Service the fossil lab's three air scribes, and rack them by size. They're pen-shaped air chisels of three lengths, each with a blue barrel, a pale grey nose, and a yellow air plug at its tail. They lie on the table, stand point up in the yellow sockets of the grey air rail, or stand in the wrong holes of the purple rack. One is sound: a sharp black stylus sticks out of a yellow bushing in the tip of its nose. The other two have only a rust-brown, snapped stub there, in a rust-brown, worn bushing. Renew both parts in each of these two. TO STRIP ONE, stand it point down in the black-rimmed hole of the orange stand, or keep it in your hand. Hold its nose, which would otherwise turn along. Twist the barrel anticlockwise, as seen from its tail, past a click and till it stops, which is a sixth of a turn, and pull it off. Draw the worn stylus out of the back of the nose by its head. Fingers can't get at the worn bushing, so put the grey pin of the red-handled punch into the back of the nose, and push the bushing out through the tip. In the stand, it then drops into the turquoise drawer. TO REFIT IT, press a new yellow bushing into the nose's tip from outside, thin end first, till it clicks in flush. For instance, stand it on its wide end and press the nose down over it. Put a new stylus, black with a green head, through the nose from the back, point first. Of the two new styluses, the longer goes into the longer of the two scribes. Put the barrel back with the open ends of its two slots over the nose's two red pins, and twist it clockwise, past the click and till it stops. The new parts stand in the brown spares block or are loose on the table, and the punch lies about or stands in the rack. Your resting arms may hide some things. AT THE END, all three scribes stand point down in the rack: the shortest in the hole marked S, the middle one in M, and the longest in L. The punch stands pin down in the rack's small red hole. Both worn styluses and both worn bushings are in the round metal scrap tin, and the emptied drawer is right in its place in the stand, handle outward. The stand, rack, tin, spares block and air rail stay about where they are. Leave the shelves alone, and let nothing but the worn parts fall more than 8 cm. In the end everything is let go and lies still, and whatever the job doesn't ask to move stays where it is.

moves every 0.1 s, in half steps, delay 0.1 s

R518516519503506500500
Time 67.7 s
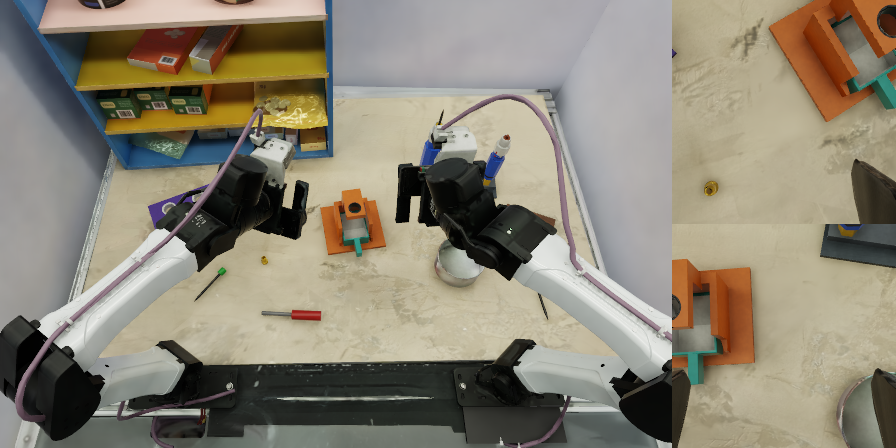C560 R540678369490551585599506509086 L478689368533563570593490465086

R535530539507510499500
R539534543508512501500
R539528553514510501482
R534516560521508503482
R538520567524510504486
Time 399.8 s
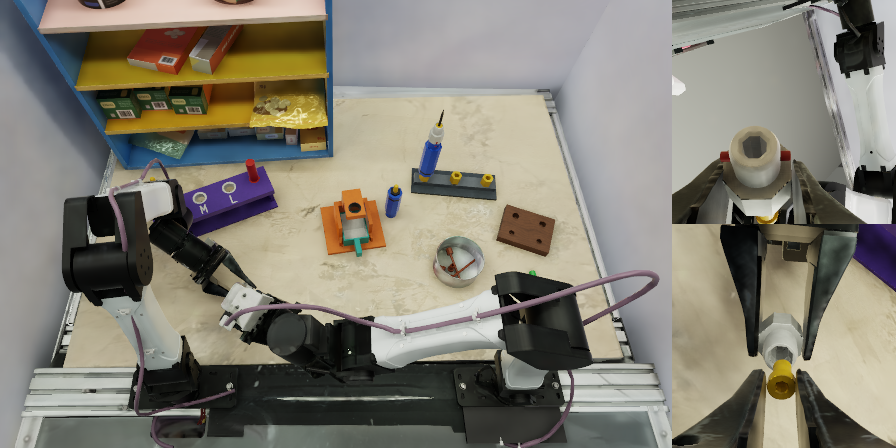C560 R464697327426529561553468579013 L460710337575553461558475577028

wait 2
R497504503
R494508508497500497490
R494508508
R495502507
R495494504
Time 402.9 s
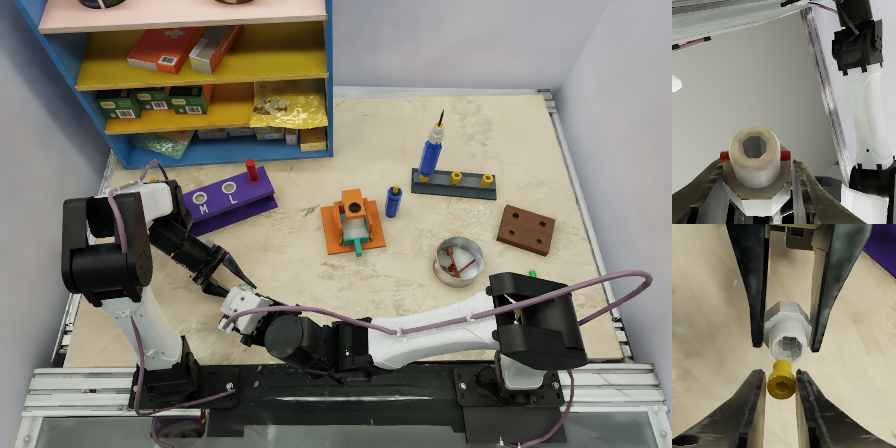C560 R465700327427532561551467579013 L460709337575553461558476578028

R500486500 L497508505
R497486500499500506490 L497508505
R494488499 L497508505
R494490499 L497508505
R494494499 L497508505
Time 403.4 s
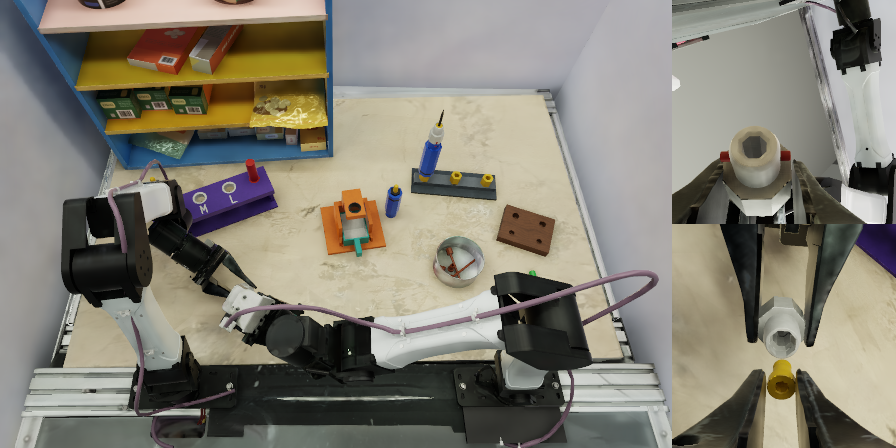C560 R466699327428532561552467579013 L460709337576552461557476578028

R494494499 L497508505
R494494499 L498506504
R494494499 L498504501
R494496499
R496496498
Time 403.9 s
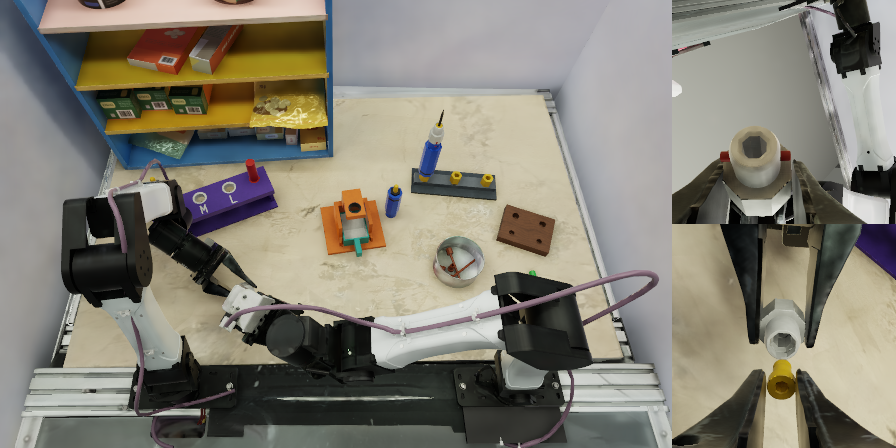C560 R466699327428531561553467579013 L460710337575553462557475578028

R497498500
hold
hold
hold
R495496504
R491492511500498503490
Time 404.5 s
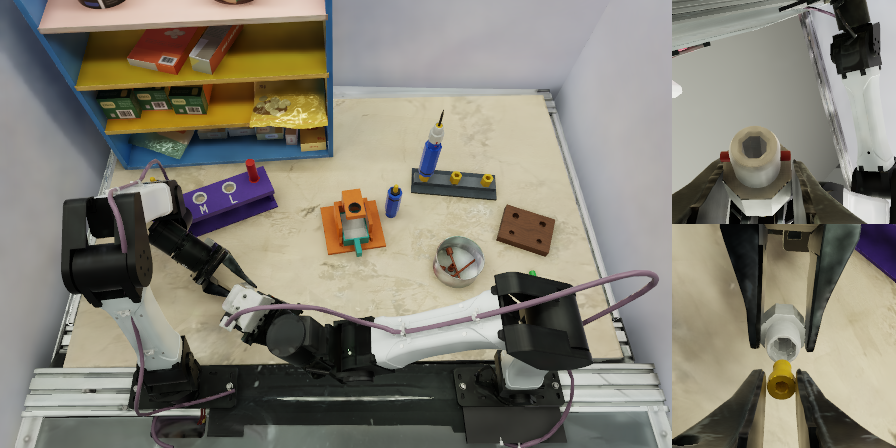C560 R465698327427531561553468579013 L460710337575553462557475578028

R491492511
R492492509
R494492508
R495494509
R495494509
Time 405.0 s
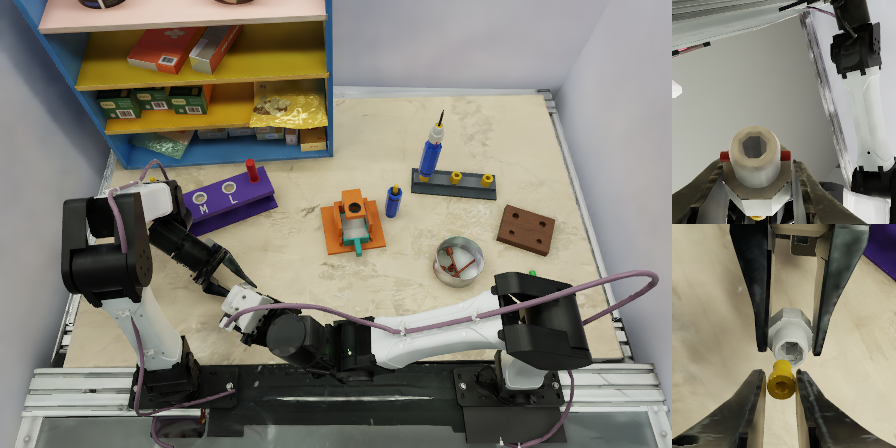C560 R464698326426530560552469580013 L460710337575553462557475578028

R495494509
R496494508
R497494505
R497496503
hold
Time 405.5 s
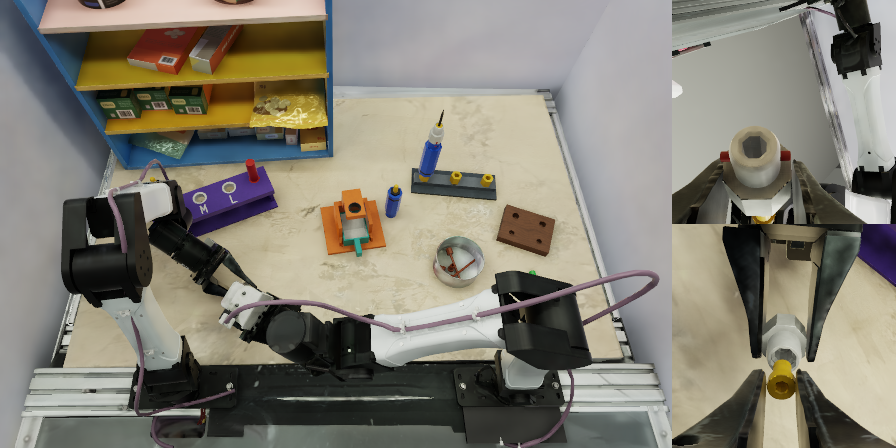C560 R464697327426530560552469580013 L460710337575553462557475578028

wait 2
R500506500
R500506500
R500504500
R500504500
R500504500
R500506500
R500504500
R500504500
R500504500
R500504500
R500504500
R500504500
R500504500
hold
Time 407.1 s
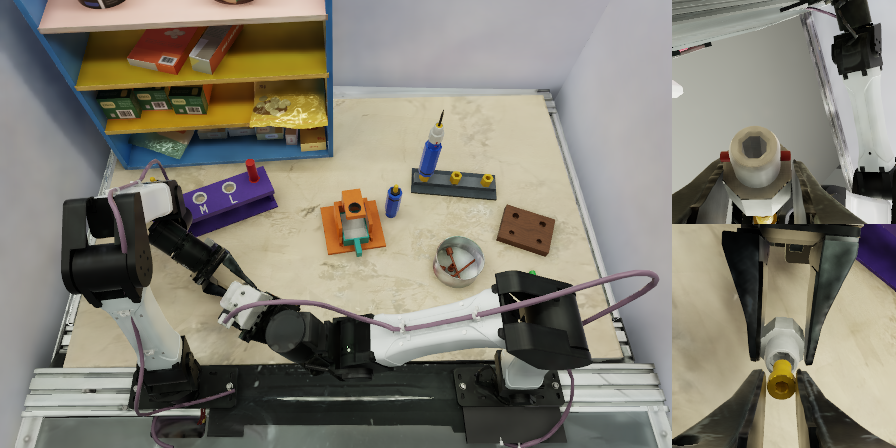C560 R464697327426529560552469579013 L460710337575554462558475578028

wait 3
R500506503
R498510504500502497490
R498510504
R500506503
R500502503
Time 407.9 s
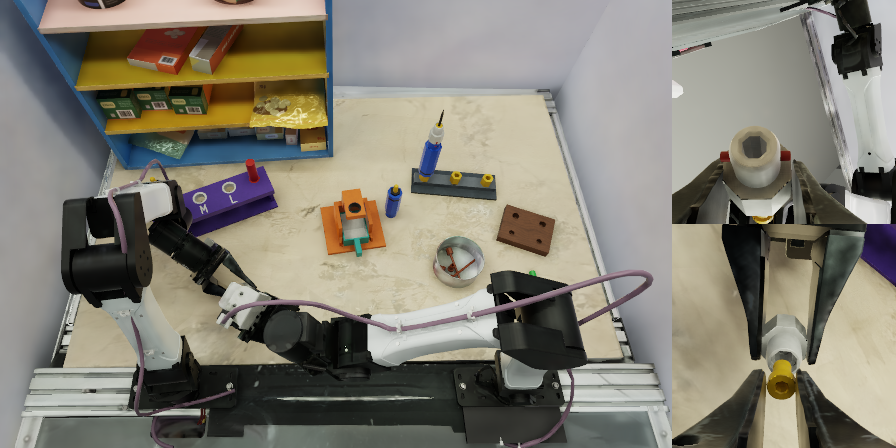C560 R463698327426531560552468579013 L460710337575554462558475578028

R499502506
R496504508
R494506508
R494506508
R492504506
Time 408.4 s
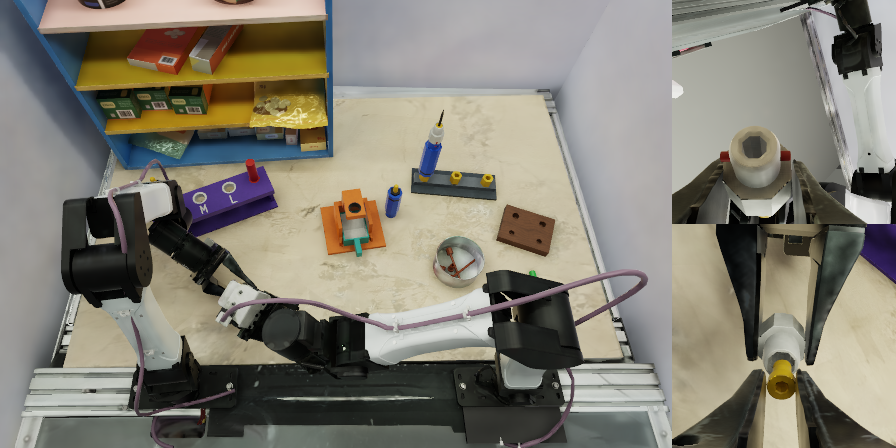C560 R463700329427531561552468579013 L460710337575554462558475578028

R492504506
R492504506
R492506506
R492506506
R494508508
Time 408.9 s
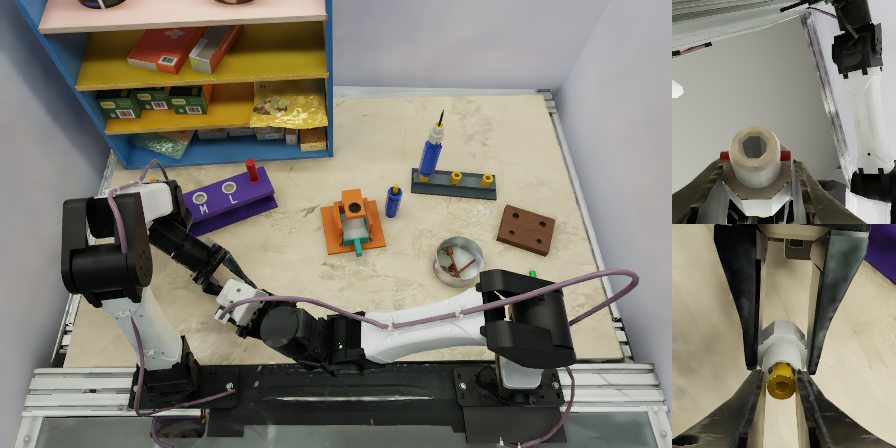C560 R462701330427531561552468579013 L460710337575554462558475578028

R495508507
R495508507
R495508507
R495506507
R497506505
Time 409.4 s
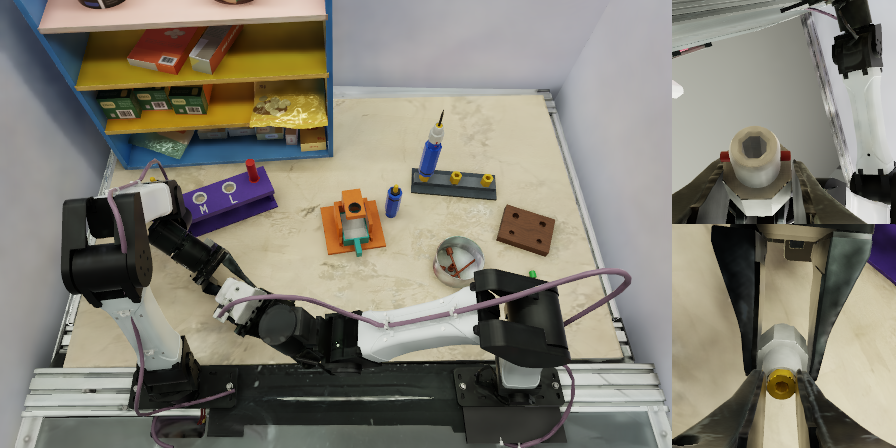C560 R461702331427531561552468579013 L460710337575554462558475578028

R497506505
R498504504
R498504504
R498504504
R500500500
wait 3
R500500500500500500514
R500500500500500500508
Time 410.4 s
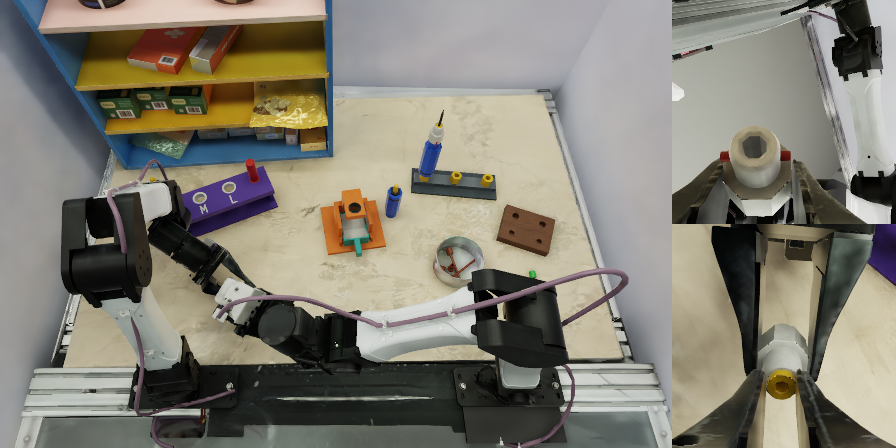C560 R461702331427531561552468579013 L460710338575554462558475578028

R500500500500500500507
hold
R500496497 L501504504
R500496497 L501504504
R500496497 L501504504
R504492492 L501504504
R505488488 L501504504
R508484488498500501500 L501504504
R513480487 L501504504
R513474484 L499504506
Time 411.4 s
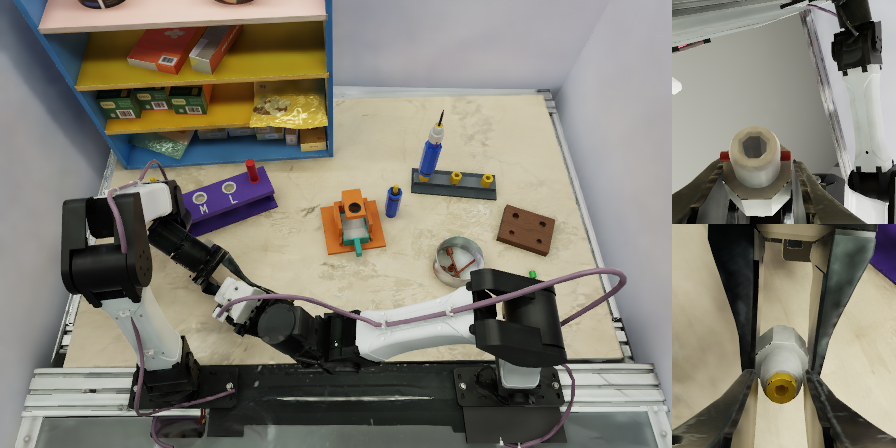C560 R461703331427531561552468579021 L460709337575553461558476578028

R516470482 L498504504
R514470483 L498504504
R513472481 L495504504
R511474485 L495504504
R509478489 L497504503
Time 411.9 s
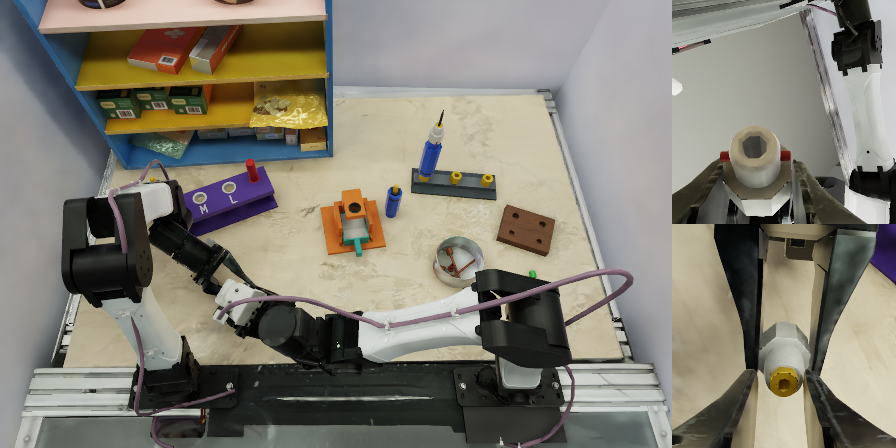C560 R462702330427531561552467579021 L460709337575553461558475578028

R509478492
R509478492
R508478494
R506486495
R504498499
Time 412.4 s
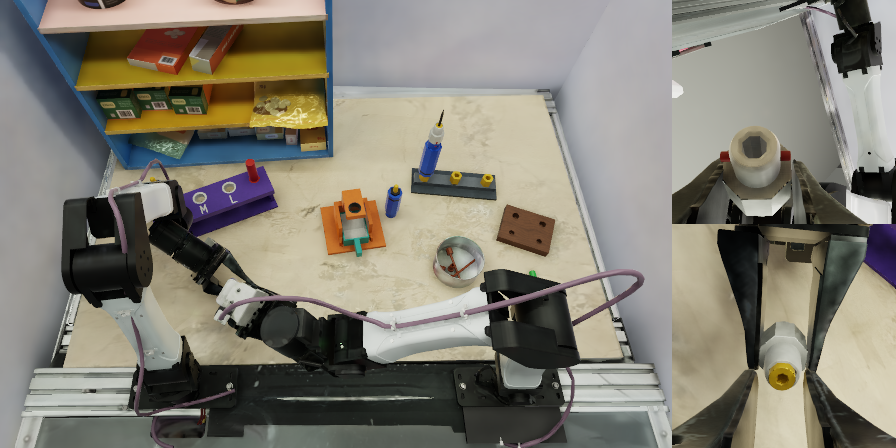C560 R462699329426530560552468579021 L460710337575553462558474578028

R503508500
R503510500
R500510500
R500508500
R500508500
R500508500
R500508500
R500508500
R500508500
R500506500
R500508500
R500506500
R500508500
R500506500
R500506500
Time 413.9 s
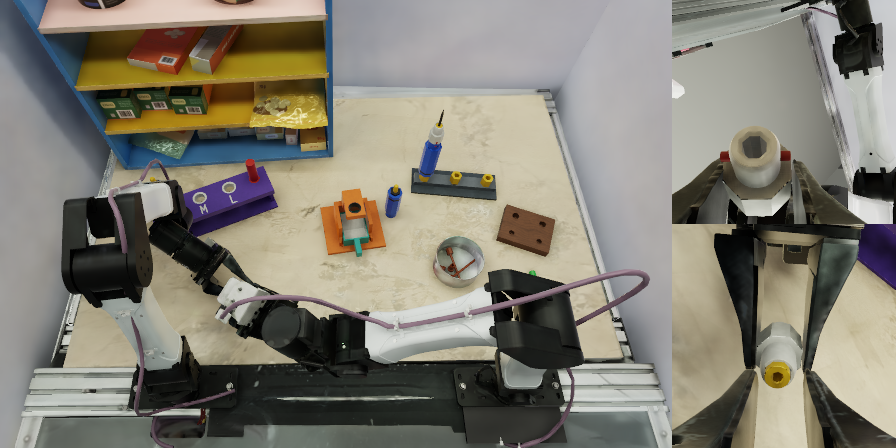C560 R463698329427530561553469579021 L460710337575554461558475577028

R500506500
R500506500502498499479
R500506500500498500479
R500504500500498500488
hold
hold
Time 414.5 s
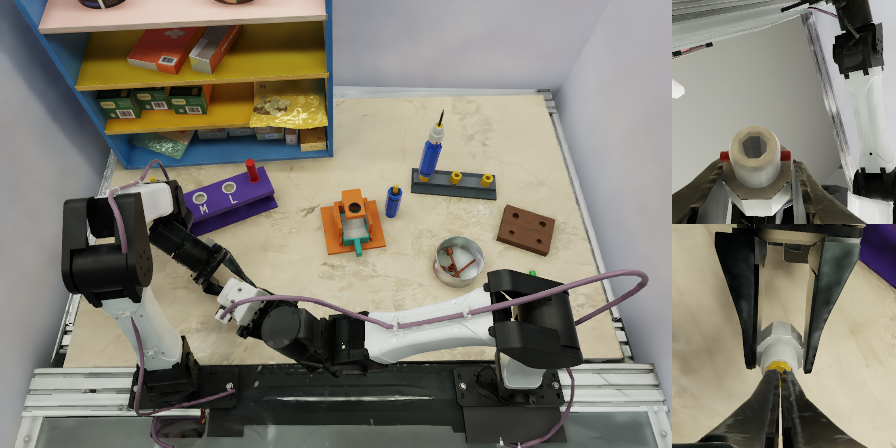C560 R463698329427530561553469579000 L460710337575554461558475577028

hold
R498506504
R498508510500500500500
R497508513
R497512513
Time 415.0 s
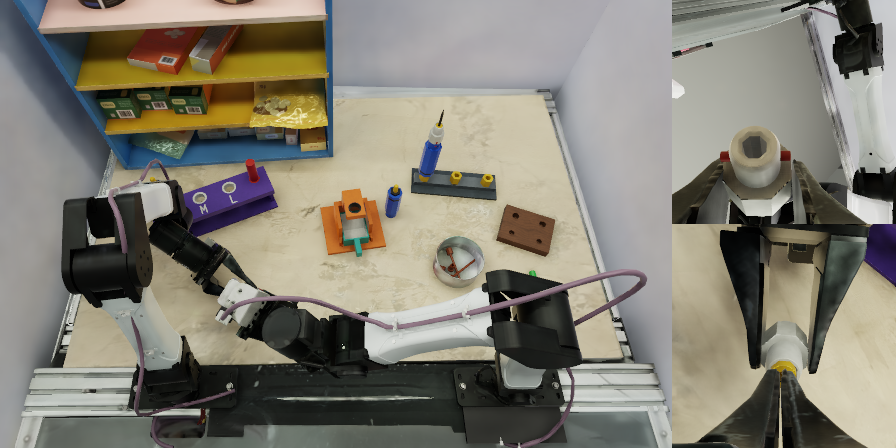C560 R462699328426530560552469580000 L460710337575554461558475577028

R496512511
R496512514
R494512515
R494512515
R494512515
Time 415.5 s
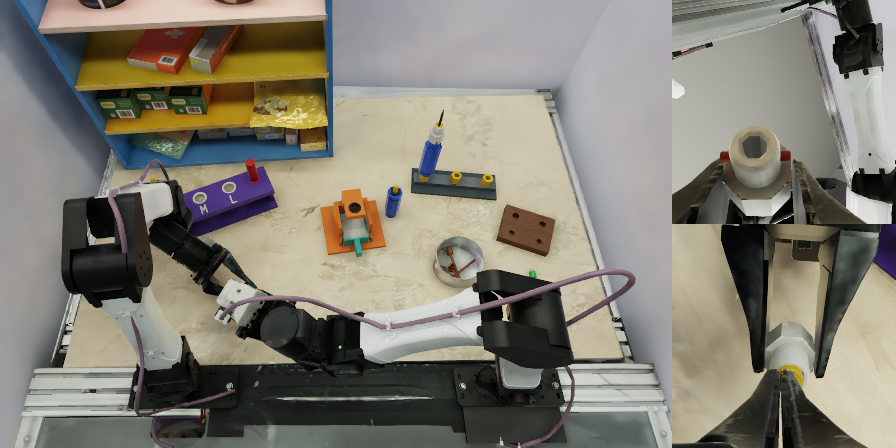C560 R461702329426531560552470580000 L460710337575554462558474577028

R493514516
R494516518 L503496497
R494518518 L503492497
R494518521503500497500 L505490496495500497490
R496514517 L505490496495500497490
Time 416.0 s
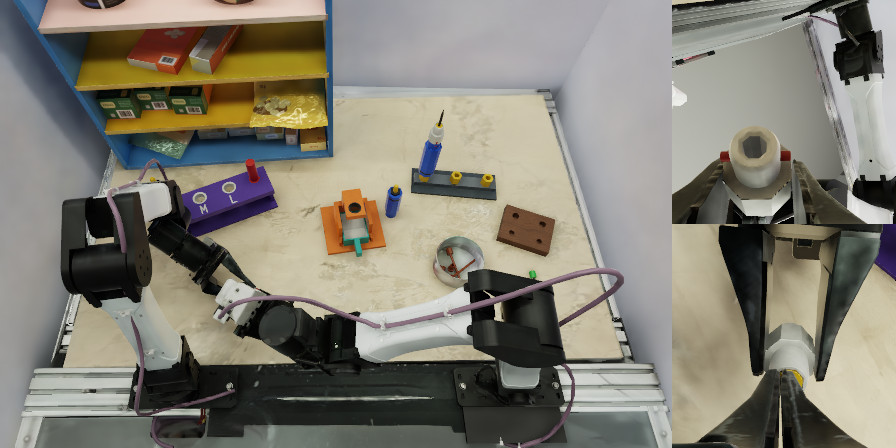C560 R460704331426530560552470580000 L459711338574556463558474577028

R500500500500500500500 L506488495495500497490
R500500500 L506488495495500497490
L506486495495500497490
L506486495495500497490
R506490492500500500500 L506488495495500497490
R510482481 L506488495495500497490
R519472473497500500500 L505488493495500497490
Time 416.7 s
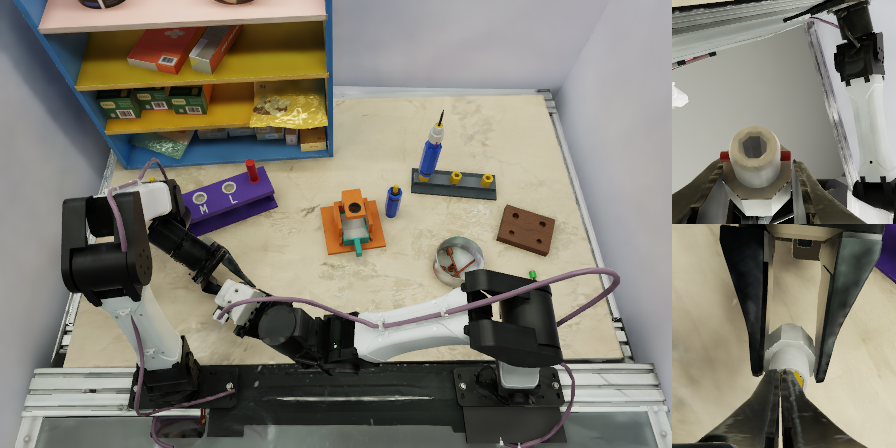C560 R460704331426530560552469579000 L459711338574556462559474577028

R526462468495502497500 L505490496
R543470480481510493500 L503496503
R555482491470520489500 L501506510507496499490
R575490505463528487514 L495516512511498501490
R588482515463534490507 L491522511514500504490
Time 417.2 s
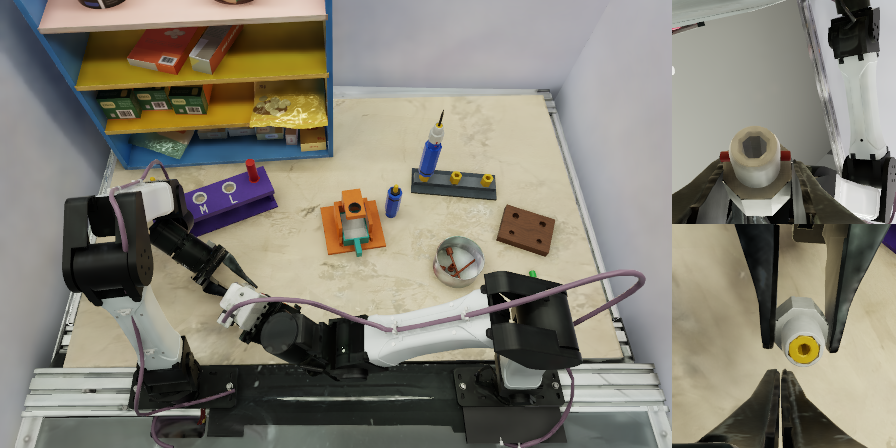C560 R465703327429537560553472580000 L461707336577549459557478579028

R581472519469530494506 L491522511512502505490
R587470524472530497500 L491522508512502505490
R591476525475528498505 L492520506509502505490
R602486522475526495505 L493516504507502505490
R582494515481518495500 L493510498504502505490
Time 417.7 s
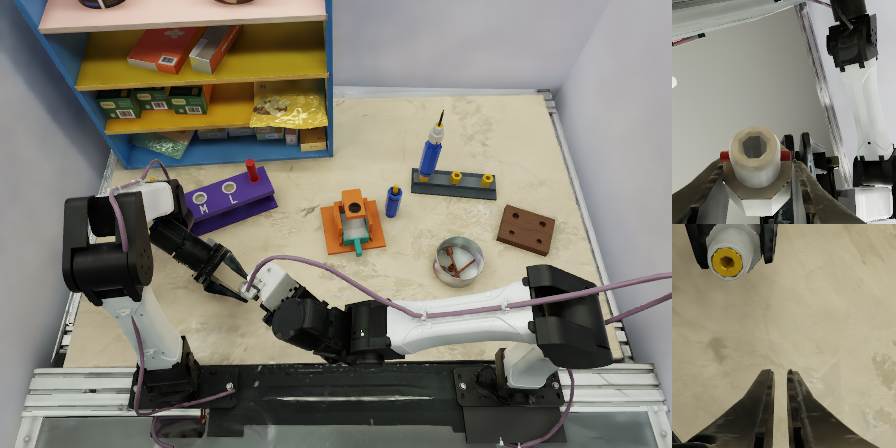C560 R479702329441551562563482575007 L461709338576552461557475578028

R588506512481516493500 L495506497
R591512513480516491500 L498502494
R607516515477516491500 L499500496
R584504513481514493500 L501498494
R584502510482514494507 L502498496
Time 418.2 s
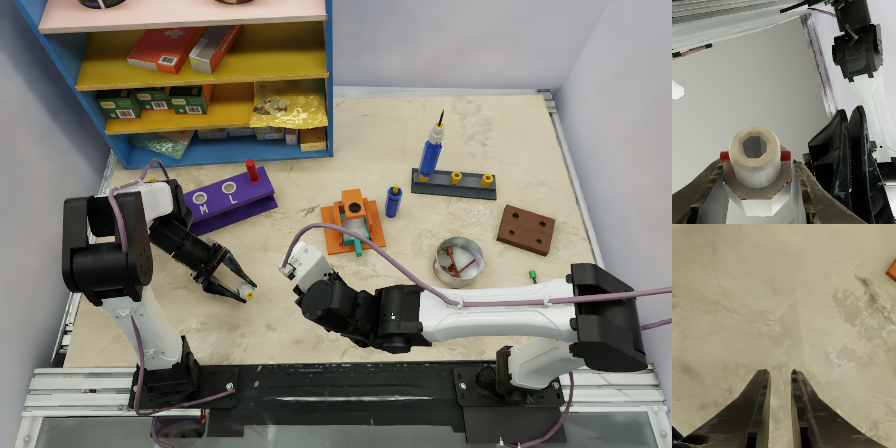C560 R493703333449560562570488570009 L460710338575554462558474577028

R585506508482512494507 L502496496
R603514511480514491506 L500496497
R585508508484512493500
R583506509484512493500
R585512505482510491500
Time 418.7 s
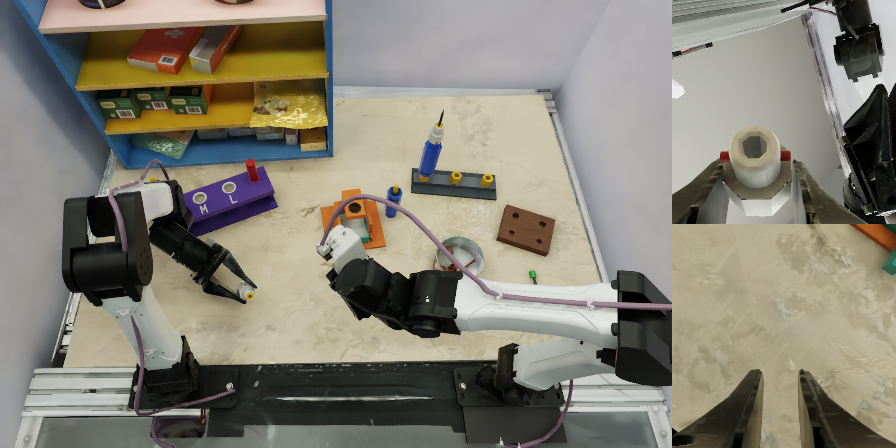C560 R507704336455566560576493565016 L460710337575554461558475578028

R603520508481512490500
R585512508485510492500
R582510505485508492506
R583514503482506491506
R600520505480508488505
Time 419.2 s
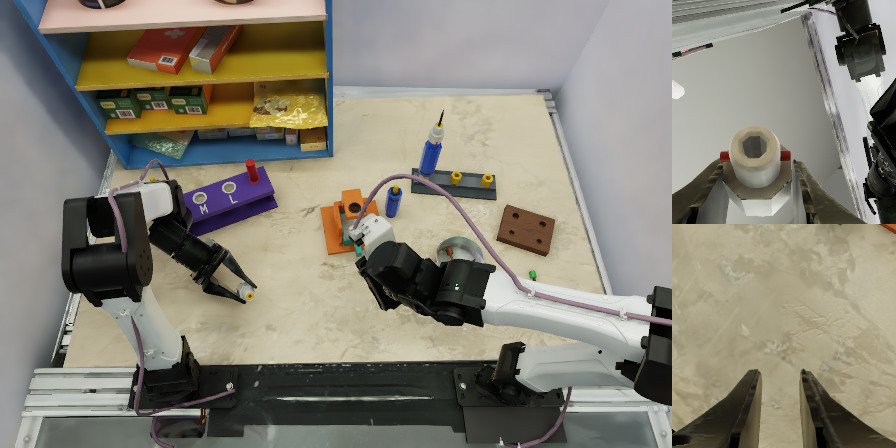C560 R520706339460571557580497560019 L460710337575554462558475577028

R585516502485506489500
R581512497485502489500
R583518496483502488500
R599522503480504488500
R581516500485504489500
